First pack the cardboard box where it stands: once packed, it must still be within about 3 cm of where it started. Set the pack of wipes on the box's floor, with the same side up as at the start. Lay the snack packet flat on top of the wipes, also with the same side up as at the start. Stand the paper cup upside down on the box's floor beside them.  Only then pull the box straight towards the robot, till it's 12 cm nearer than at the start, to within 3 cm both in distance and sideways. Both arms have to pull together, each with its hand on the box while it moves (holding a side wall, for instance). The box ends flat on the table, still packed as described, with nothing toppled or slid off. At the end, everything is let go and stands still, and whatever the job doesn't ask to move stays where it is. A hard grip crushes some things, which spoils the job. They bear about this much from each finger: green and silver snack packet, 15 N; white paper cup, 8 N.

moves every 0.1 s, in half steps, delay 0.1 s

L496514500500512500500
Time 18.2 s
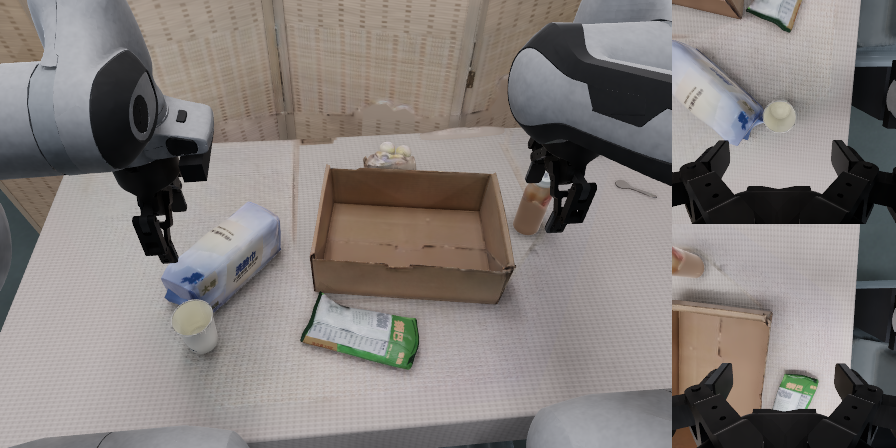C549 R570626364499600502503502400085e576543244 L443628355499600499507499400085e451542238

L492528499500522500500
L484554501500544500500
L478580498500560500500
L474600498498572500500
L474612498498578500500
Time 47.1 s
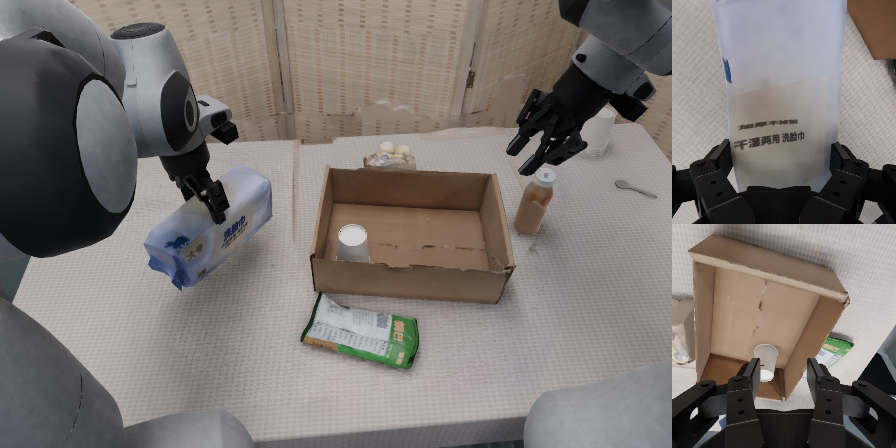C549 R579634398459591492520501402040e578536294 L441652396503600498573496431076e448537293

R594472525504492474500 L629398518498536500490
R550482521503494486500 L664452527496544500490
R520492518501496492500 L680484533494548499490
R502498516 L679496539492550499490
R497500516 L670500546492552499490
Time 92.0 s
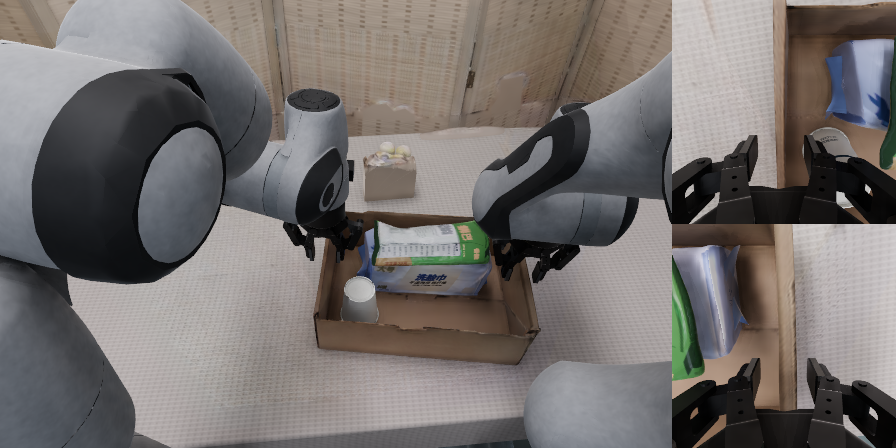C549 R577674370499600497599500488040e567535283 L492673383499600500599501487040e458539296

R505344492506500499500 L495350487
R503364488508500499500 L493372485
R499390484508498501500 L494402483
R499434484506498503500 L494444483
R498464484504498504500 L494476483
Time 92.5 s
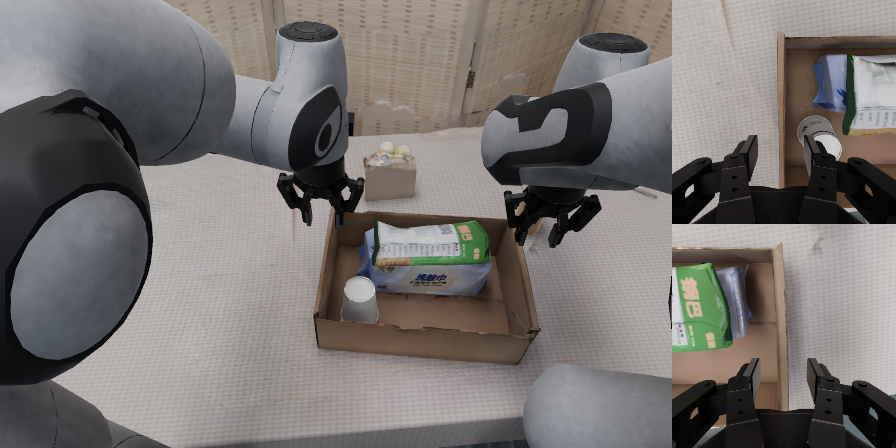C549 R578653371502600498599498487040e562536268 L492652383500600501599500488040e454536284

R497484486504498504500 L495494486
R497490488503498506500 L495498487
R497490488503498506500 L495498487
R497490488503498506500 L495498487
R499490486 L497498490
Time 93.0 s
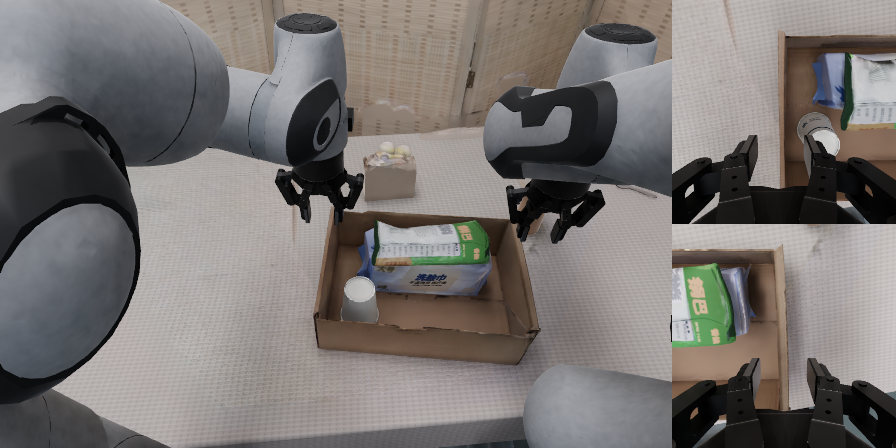C549 R578651371500600499599500488040e561537265 L492651382500600500599500488040e453535283

R499492488 L499496494
R501494488 L498496496
R501498490 L498494498
R501502494 L500494498
R500502498 L500496498
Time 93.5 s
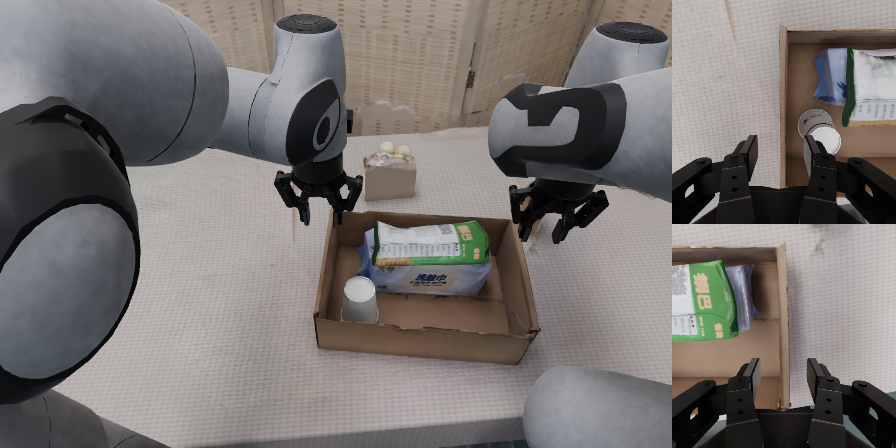C549 R578650370499600500599501488040e560538262 L492651382499600499599500488040e453535282

hold
R502502504
R502502504
R502502504
R502502504
R502502504
R502502504
R502502504
R502502504
R500502504
R500502504
R500502504
R500502504
R500502504
R500502504
R500502504
R500502504
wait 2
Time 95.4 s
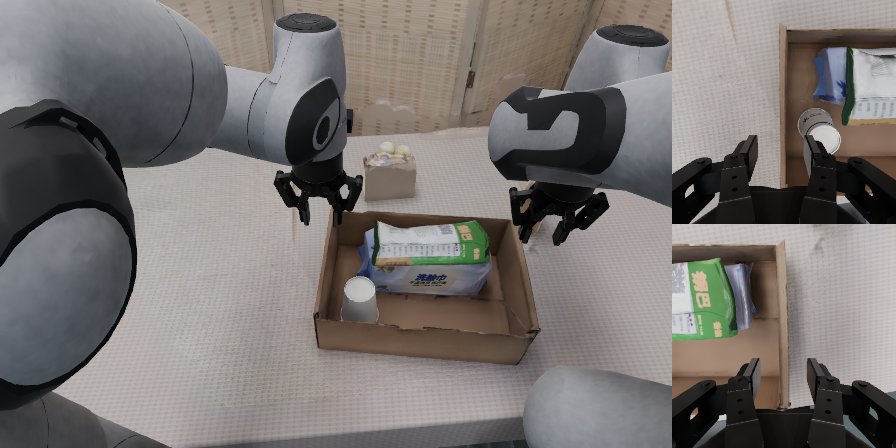C549 R578650369500600501599500488040e560538262 L492650381499600499599500488040e453535282

done
